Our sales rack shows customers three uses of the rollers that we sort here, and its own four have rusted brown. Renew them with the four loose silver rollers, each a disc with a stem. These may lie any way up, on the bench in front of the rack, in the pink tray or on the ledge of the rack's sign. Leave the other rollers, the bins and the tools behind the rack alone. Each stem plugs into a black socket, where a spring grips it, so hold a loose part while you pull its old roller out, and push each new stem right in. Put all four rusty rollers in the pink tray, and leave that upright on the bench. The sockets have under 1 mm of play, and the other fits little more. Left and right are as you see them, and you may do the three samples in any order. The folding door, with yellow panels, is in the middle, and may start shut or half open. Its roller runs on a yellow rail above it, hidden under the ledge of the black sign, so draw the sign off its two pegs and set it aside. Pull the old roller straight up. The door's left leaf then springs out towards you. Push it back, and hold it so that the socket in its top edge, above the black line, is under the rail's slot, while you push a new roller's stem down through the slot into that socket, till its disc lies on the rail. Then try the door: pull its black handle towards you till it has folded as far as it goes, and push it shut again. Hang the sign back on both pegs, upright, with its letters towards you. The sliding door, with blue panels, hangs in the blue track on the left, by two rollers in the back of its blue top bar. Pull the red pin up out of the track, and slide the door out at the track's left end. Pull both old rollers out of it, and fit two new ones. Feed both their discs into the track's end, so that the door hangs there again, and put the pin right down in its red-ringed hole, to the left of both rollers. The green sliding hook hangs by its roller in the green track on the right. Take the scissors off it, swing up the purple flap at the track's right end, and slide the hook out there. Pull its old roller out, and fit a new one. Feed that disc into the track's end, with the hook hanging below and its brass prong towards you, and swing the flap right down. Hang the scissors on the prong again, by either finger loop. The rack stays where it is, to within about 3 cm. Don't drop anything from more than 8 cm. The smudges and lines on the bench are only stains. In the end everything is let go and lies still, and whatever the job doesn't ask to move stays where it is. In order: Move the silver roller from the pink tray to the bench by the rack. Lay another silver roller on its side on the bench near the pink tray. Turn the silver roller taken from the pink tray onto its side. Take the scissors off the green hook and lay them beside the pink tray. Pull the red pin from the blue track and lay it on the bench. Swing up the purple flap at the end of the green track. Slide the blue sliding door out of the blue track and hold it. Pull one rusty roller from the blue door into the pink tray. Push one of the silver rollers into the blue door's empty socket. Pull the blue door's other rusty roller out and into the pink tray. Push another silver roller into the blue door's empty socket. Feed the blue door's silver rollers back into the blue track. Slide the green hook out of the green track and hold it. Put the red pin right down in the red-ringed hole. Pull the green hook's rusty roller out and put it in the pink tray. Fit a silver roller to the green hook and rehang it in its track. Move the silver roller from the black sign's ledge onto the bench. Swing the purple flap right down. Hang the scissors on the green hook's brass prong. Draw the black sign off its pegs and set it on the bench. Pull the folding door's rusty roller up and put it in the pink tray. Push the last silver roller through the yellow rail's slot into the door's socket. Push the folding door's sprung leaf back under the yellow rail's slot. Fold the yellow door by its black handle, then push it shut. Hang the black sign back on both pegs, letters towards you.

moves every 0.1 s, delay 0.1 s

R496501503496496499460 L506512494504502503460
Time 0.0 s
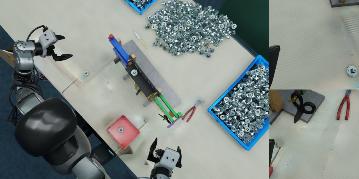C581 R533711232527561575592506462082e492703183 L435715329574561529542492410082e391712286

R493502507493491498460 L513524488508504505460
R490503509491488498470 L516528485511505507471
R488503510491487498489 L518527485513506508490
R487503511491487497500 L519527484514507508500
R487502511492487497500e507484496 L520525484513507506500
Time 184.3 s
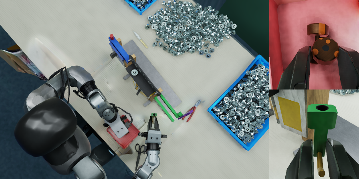C581 R521729258506525597600501493011e489703180 L489746243533582453419500441025e447703296

L501501500500500500506
hold
hold
hold
hold
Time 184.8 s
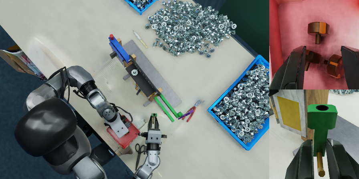C581 R522729258506525597600501493011e489703180 L489746244533582453419499441032e447703296

hold
hold
hold
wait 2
L500486499
L500472499
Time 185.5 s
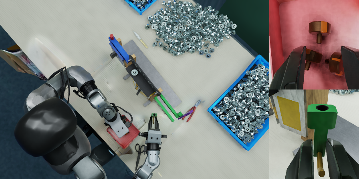C581 R522729258506525596600501493011e489703180 L490746244534582455420500440032e445702298

L490467508496507496506
L481472518491512492506
L476484526492514492500
L475491522495515493500
L474497522497515495500
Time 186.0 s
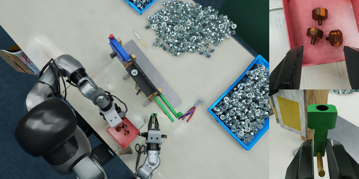C581 R522729258506525596600501493011e489703180 L483736254533576445413502451038e436696306

L482499514498510497500
L483502515500509498500
L480505521501510500500
L476508531503510500500
L484506520501508500500
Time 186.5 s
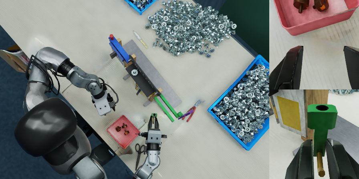C581 R522729258506525596600501493011e489703180 L475737263527576441407504462038e423691310

L485506520502508500500e482499499
L482508526503509501500
L481508533504509501500
L487505525503507500500
L489505520502506501500
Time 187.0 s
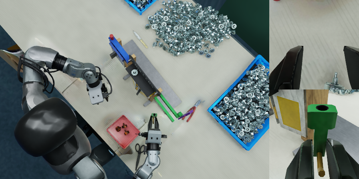C581 R522729258506525596600501493011e489703180 L466741275517579441403503476038e415689310

L489505519502505502500
L489506519503505503500
L490505516502504502500
L492504513502503502500
L494503511501502501500
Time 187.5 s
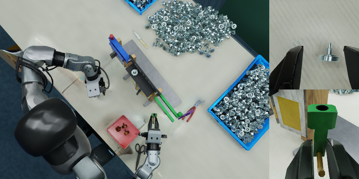C581 R522729258506525596600501493011e489703180 L463743282511581442401502484038e413689310

L495503509501502501500
L495502508
L495502507501501502500
L495502507
L495502508501501501500
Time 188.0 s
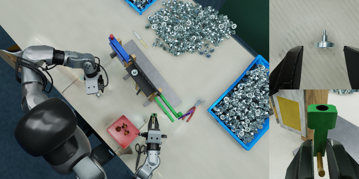C581 R522729258506525596600501493011e489703180 L461744285507582443401500488038e413689310

L497501505
L498501504
L498501502
L498501502
hold
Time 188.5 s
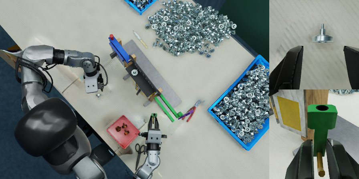C581 R522729258506525596600501493011e489703180 L460744286507582443401501489038e413689310

hold
hold
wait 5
L502506497499501500500
L503512495498503500500
L503511495498503500500
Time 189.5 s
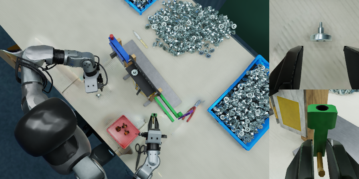C581 R522729258506525596600501493011e489703180 L460746285506581442401500490038e413689310

L502510497
L501509496
L501509495
L501506497
L501505497
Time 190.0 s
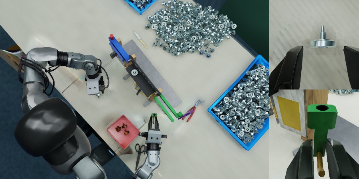C581 R522729258506525596600501493011e489703180 L460750284505581442400500491038e415692310

L501505497
L501506496
L501506496
L501506496
L501504498
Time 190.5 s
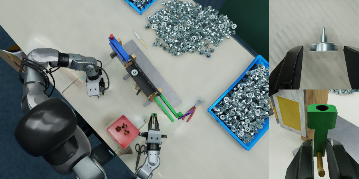C581 R522729258506525596600501493011e489703180 L461752283505581442400500491038e415694309

L501502499
L501501499500500500462
L501500498500501500462
L501500498500501500477
L501500498500501500477
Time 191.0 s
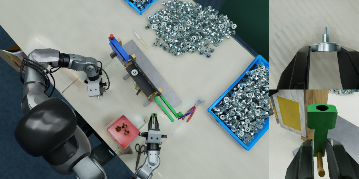C581 R522729258506525596600501493011e489703180 L461752283505581442400500491024e416694309

L501500499500501500477
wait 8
R485499505 L500492501
R471498509 L500484503
R463498512 L500479502
R461498513 L510473498499493497490
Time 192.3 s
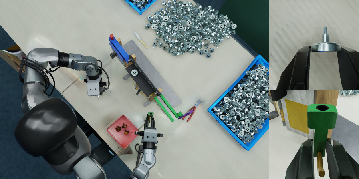C581 R517728260507525597600501492010e488703179 L460750284504582443400499492024e415692310

R459498513 L518469495499488496490
R466500510 L518474494498488496490
R471500509 L518473492498489496490
R474501508 L519468491499488494490
R475501506 L518469491500489494490
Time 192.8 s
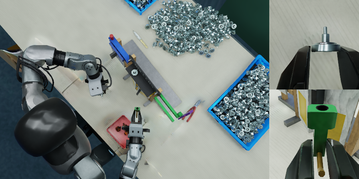C581 R503727265507525597600501493011e484704178 L468737282519581445403506476024e414687311

R478501505 L516469488500490493490
R480501504 L517467487501490492490
R482501504 L516468487501491492490
R485501503 L516469485502492492490e508497501
R486501502 L518469484504493491490e514498502
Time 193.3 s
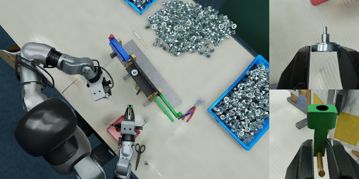C581 R497727267507525597600500493011e483705178 L475725278534580450408517464024e415682311

R488500502 L518470485505495490490
R489500502 L510482493512514484490
R490501502 L503493498520532479490
R492501501 L502498501527545473490
R493500501 L500500500529549472490
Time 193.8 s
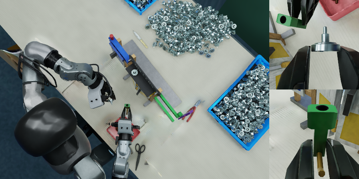C581 R494727268507526596600500493011e482706178 L480716273544578455410542486024e418682312

R494500501 L499501501530549472490
R494500501 L498501501530549472490
R494500501 L498502501530549473490e509510500
R495500500 L498502501529549473490e513511500
R495500500 L500500503530549473490
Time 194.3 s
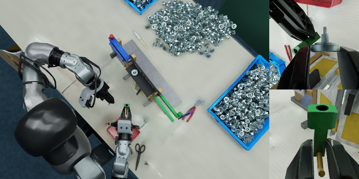C581 R494727268507526596600500493011e482706178 L480716272544578456456562565024e418684312

R495499501 L499499504530548473490
R495499501 L499500504530548473490
R495499501 L498501506530547473490
R495500500 L510494502525528479490
R495500500 L520487500518509485490
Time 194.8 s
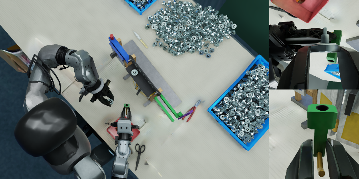C581 R494727268507526596600500493011e482706178 L481716271545577455537529588024e427688311

R495500500 L522483493511500490490
R496500500 L512492492504499496490
R496500500 L510497493502500498490
R496499500 L512499495503500499490e511491498
R496500500 L516498496504500498490e513490497
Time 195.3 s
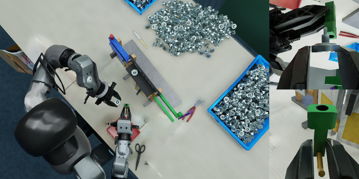C581 R494727268507526596600500493011e482706178 L489711268553577465545509589024e434685310

R496500500 L514500500504499498490
R496500500 L511501499503500499490
R497500500 L510499500503499498490
R497500500 L509498500
R496500500 L508499500502499499490
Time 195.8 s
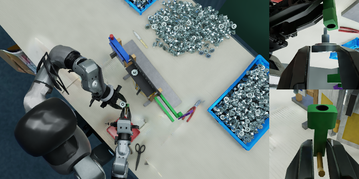C581 R494727268507526596600500493011e482706178 L493711267555577469545504589024e439683308

R496500500 L508498500502500499490
R496500500 L508498500502500498490
R496500500 L506499501
R496500500 L503499501
R497500500 L501499501
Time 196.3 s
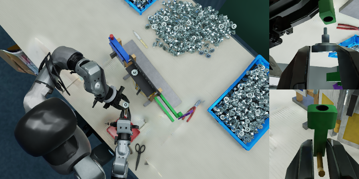C581 R493727268506526596600501493011e482706178 L496711267556577471545501589024e440683308

hold
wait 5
L500501501498499498490
L500503502496499495490
L501502502496499495490
L502500501499500496490
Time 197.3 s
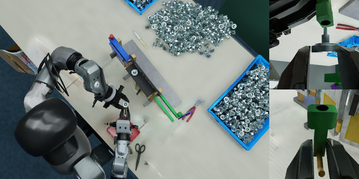C581 R493727268506526596600501493011e482706178 L495713268559575469544503590024e439685308

L501500500
L500503500
L500504499
L501502500
hold
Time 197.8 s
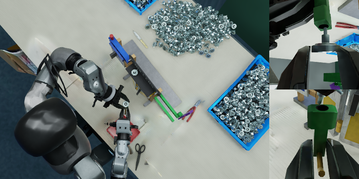C581 R493727268506526596600501493011e482706178 L496713268560574469544502590024e438687308

hold
hold
L500500498499500500490
L500500498498500500490
L499501498
L499501499
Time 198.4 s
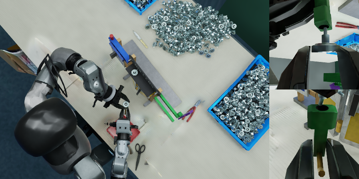C581 R493727268506526596600501493011e482706178 L496714267560574468544504590024e438688308

L498501500
L497502501
L497503501
L498504501
L498505500
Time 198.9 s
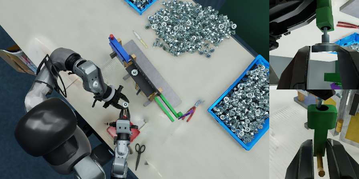C581 R493727268506526596600501493011e482706178 L495714267560573467544504590024e436689308

L499506500
L498506501498500496490
L497505501496500491490
L497503501495500487490
R502499500 L498502500495500485490
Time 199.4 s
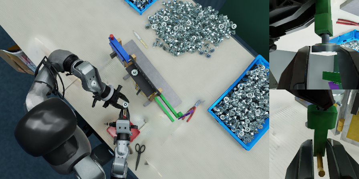C581 R492727268505526596600502494011e482706178 L495716267567565464543506590024e431695308

R503496502 L497504501496500485490
R503492503e509496501 L495506501496500486490
R503490504e510496502 L495507501499500491490
R503489504 L495508500501501496490
R502490504 L494509499
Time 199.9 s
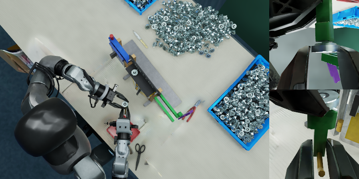C581 R493727268506528596600501494011e484705178 L495716268580547462542503591024e421702306

R502492503 L493510499501501503490e495496502
R501494502503499499490 L494509499501501504490e498493504
R501497501503499499490 L495507498501501505490
R501499500503500499490 L497506498500501505490
R500502499 L497505499500500505490
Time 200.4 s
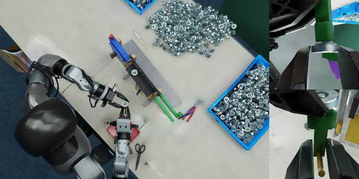C581 R493726269506526596600501494011e484705178 L495715268580547462543501590024e421701307

R499504498 L498504499500500505490
R500504499 L497504500500500504490
R500504499 L497505500500500503490
R500503499 L497505500
R500503499 L497505500
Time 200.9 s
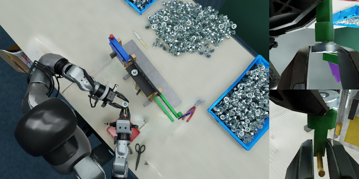C581 R493726268506524597600501494011e483705178 L495715268578549462543502590024e422700307

R500503499 L497505500
R500503499 L497504500
R500503499 L497504500
R500503499 L497504500
R500503499 L497504500
R500503499 L497504500
R500503499 L498504500
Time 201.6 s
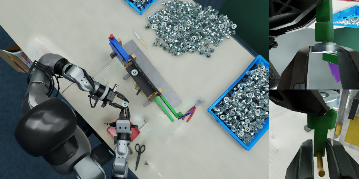C581 R493726268506524597600501494011e483705178 L495715268578549462543503590024e422700307

R501502499 L498503500
L499503500
L499502500
L499503500
L499503500
L499502500
L499502500500500501514
L499502500500500501513
L499502500500500501510
R497500501
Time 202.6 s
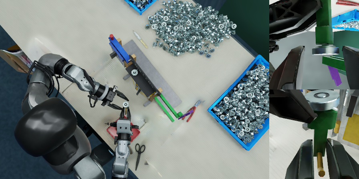C581 R493727268507525597600501493011e483705178 L494717268577551462542503591036e420699308

R498500501
R498500500
R498499501 L492489504
R498499501 L484480509
R511497493500505499490 L480474518500499494500
R525495486501512499490 L481474523501499489500
R528492486502513499490 L487478521502499488500
